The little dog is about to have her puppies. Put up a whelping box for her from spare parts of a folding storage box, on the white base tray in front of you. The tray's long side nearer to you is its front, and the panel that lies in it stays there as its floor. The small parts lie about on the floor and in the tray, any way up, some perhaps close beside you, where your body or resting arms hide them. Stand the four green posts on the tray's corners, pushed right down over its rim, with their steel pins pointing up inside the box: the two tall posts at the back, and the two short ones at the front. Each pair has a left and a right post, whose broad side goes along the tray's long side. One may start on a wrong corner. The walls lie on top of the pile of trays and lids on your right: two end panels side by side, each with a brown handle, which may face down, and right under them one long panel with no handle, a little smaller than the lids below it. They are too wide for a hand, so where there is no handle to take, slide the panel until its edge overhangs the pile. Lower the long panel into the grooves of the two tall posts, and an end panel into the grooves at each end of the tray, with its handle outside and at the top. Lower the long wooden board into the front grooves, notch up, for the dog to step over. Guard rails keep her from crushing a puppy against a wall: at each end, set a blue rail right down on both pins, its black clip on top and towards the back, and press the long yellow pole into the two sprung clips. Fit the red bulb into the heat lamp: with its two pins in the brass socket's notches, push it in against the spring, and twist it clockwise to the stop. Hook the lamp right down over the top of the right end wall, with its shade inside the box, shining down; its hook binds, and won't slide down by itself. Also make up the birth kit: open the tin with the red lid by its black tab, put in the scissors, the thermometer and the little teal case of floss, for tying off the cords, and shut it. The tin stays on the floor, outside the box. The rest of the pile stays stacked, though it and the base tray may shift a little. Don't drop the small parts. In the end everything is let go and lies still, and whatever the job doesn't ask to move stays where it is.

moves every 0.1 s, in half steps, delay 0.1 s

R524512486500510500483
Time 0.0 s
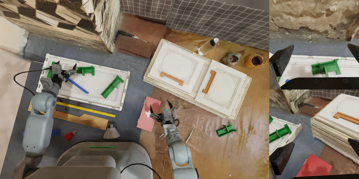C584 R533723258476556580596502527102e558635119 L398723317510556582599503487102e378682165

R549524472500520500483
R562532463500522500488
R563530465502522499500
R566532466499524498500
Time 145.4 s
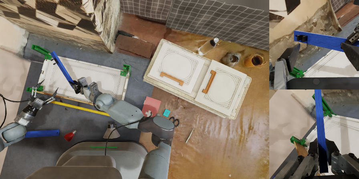C584 R394735288417535543556560557012e531672220 L381711283542526587571549450080e315614183

L508510516492482470500e508536497
L507512517492482470500e509538496
L504510517493480468500
L503512515493482468500
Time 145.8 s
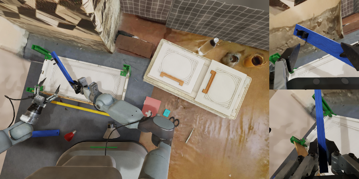C584 R394735288417535543556560557012e531672220 L382713287535523591587528459080e317621183

L503514515493482468500
L501514516494482470500
L506514516494482470500
L503516515493482468500
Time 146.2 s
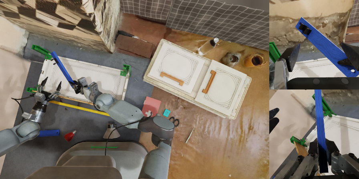C584 R394735288417535543556560557012e531672220 L382716290527520594596505471080e319628184

L503514512495484467500e515540483
L501514512496484469500e517542474
L498516511495482467500
L500510507497490481500
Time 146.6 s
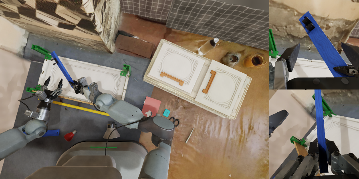C584 R394735288417535543556560557012e531672220 L382719293520519596597480484080e322635182

Re501494509 L503508505498492482500
Re502494511 L502510506497488473500e517536464
L502508503498492479500
L497508502498490479500
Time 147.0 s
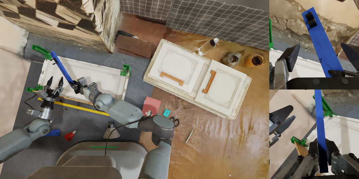C584 R393735288417535543555560557012e531672221 L384720294516518597593465491080e325641178

L499508506497488471500
L505506504497488463500
L499502503498488465500e524534457
L498500501499488467500e527534451
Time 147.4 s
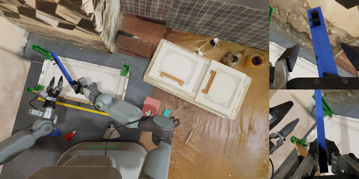C584 R393735288417535543555560557012e531671221 L384722295512517598583445499080e328646174

L493500497500488464500
L494498499501494480500
Le508508487
Le505506489
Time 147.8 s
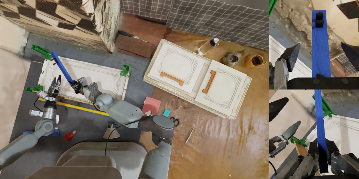C584 R393735288417535543555560557012e531671221 L383721295510515598572430503080e332651167

hold
hold
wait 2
L507506524
L510510544
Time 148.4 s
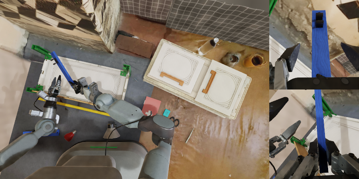C584 R393735288417535543555560557012e531671221 L384722296510515598572430504080e333652166

L508504545504502499500e534540494
L504504535e537538483
L494508528
L495502525
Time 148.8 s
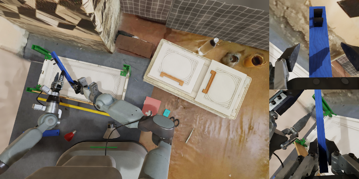C584 R393735288417535543555560557012e531671221 L386723303511514598571430502080e339659166

L500500522
L501500516e526522485
L501502516e528524481
L494502513
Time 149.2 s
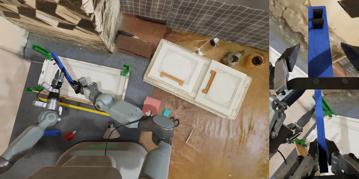C584 R393735288417535543555560557012e531671221 L387724307511513598572430501080e342662167

L496500515
L499500517
L499500510500500500460e514512496
L501498504500500500460e512508489
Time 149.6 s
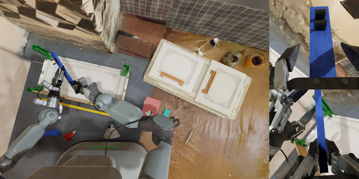C584 R393735288417535543556560557012e531671221 L386724310511513599572430502075e344664167

L497498499500500500460
L500498500500500500460
L497498499500500500460
L497498499500500500460
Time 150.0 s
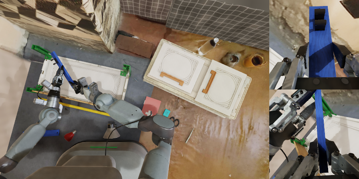C584 R393735288417536543556560557012e531671221 L386724310511514598572430502044e346665166

L498498501500500500460
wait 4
R500500500500500500524
R500500500500500500524
R500500500500500500520
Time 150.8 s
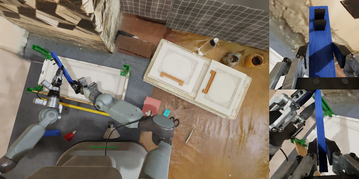C584 R393735288417535543556560557022e531671221 L386724310511514598572430502044e346665166

R500500500500500500506
hold
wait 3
R524490486
R549478472
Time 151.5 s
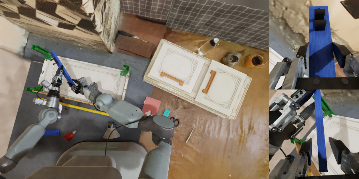C584 R394735288417535543555560557035e532671221 L386724310511514598572430502044e346665165

R539484476
R534478472 Le512508489
R547474469 Le514510488
R540484478 L496502498
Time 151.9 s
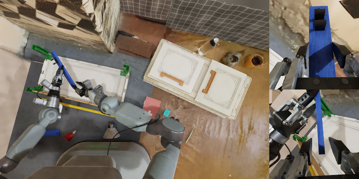C584 R404731283417535543556560557035e542669218 L386724310511514598572430502044e346665165

R508490487e513502484 L472514502493506512490
R496494493e499506488 L449526503486512522490
R498500497 L430528506483514528490
R497500495 L434528506483516528490
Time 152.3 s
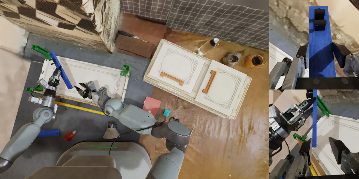C584 R407730282417535543556560557035e546668215 L380728310515522596578438502044e341661166

R497500495 L434528506484516530490
R497500495 L434530506486514529490e472470516
R496500498 L434530506485514527490e477474516
L431530505482514527490
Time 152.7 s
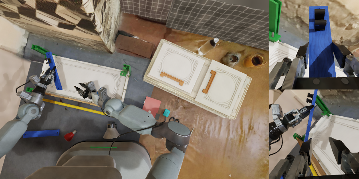C584 R407730281417535543556560557035e546668215 L367734311520536591589455498044e333653171

L428528507483514528490
L432530507483514528490
L433532504483514528490
L431528505485514527490
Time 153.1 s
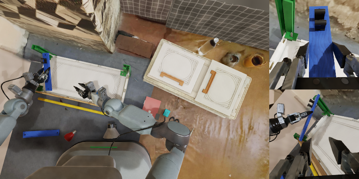C584 R407729281417535543555560557035e546668215 L354740312521552583596473492044e328647176

L436528505485514524490
L446524505487510521490
L455520504489508517490
L477512501492504510490
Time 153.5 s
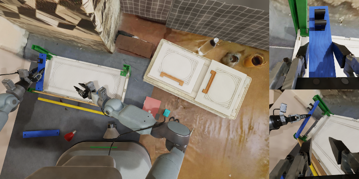C584 R407730281417535543556560557035e546668215 L342745312519563576598488485044e327644181

L478510503494502509490
L481512501494504509490
L479512502494504509490
L481512501496504508490
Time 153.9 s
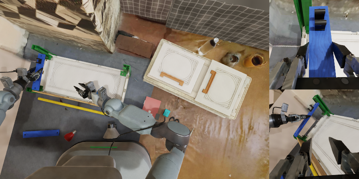C584 R407730281417535543556560557035e546668215 L338747313517567572598494482044e326643184

L484510501497502507490
L484510501496502505490
L486510500494502506490
L484508501494502506490
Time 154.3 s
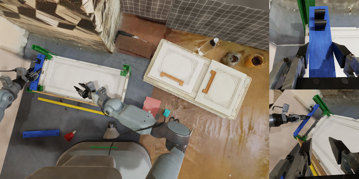C584 R407730281417535543556560557035e546668215 L335748313516569570598498480044e326643185

L493506500
L496504501
L499506498
L499504498
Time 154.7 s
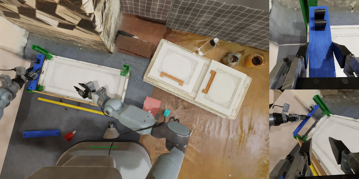C584 R407730281417535543556560557035e546668215 L333749313516571569598499479044e326643186

hold
L502504499
L502504499
hold
hold
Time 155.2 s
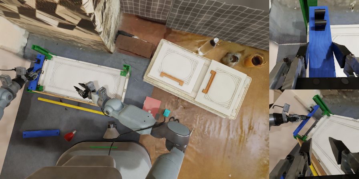C584 R407730281417535543556560557035e546668215 L334749313515571569598499479044e326643186

hold
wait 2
L506504513
L511510524
L511518519
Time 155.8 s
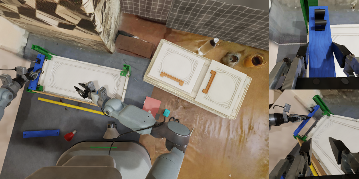C584 R407730281417535543556560557035e546668215 L334750314515571569598499479044e327644187

L500528507
L496534501
L497530502
L497520502
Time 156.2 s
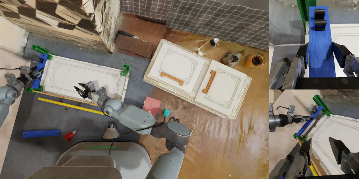C584 R407730281417535543556560557035e546668215 L335756316515571569598499479044e330648190

L497516502
L499514503
L501516502
L500508500
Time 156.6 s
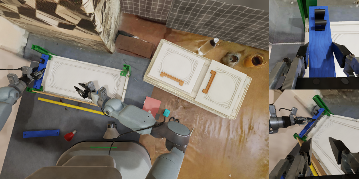C584 R407730281417535543556560557035e546668215 L335759316515571569598499479044e332651192

L498508501
L499510503
L501514502
L500508500
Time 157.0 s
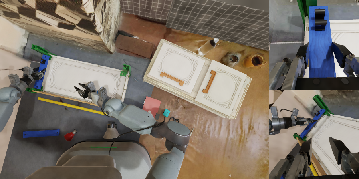C584 R407730281417535543556560557035e546668215 L335761316515571569598499479044e333652192

hold
hold
hold
L500506500
L500512500501502502490
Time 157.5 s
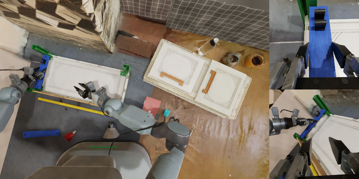C584 R407730281417535543556560557035e546668215 L335762316515571569598499479044e334653193

L500516500
L498514501
L498514501
L498508501
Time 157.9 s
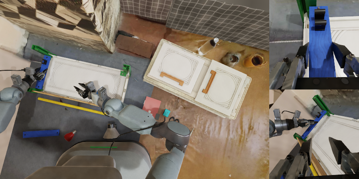C584 R407730281417535543556560557035e546668215 L335765316515571569598500478044e335654194

L499504498
L499504498
L499504498
L499504498
L499504498
L501504497
L499504496
L499504498
L499504498
L499504496
L499504496
L499504498
L499504498498500501526
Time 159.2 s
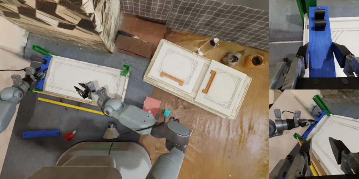C584 R407730281417535543556560557035e546668215 L335765317516570569598500478044e336654195

L501504497498500501526
L501504497498498501522
L500500500500500500507
L504498502
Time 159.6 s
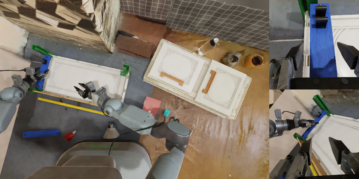C584 R407730281417535543556560557035e546668215 L335766316515571569598501479068e336654194

hold
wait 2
L495480482
L492460462
L490450453
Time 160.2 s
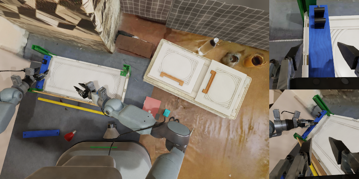C584 R407730281417535543556560557035e546668215 L334763314515571569598501479068e334652192

L500452454
L508472473
L508492490
L509498499
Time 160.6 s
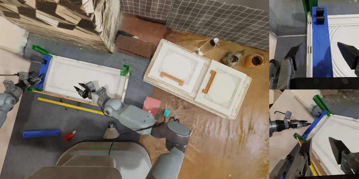C584 R407730281417535543556560557035e546668215 L332756307515571569598501478068e327645184

hold
hold
hold
hold
L498492472496512508516
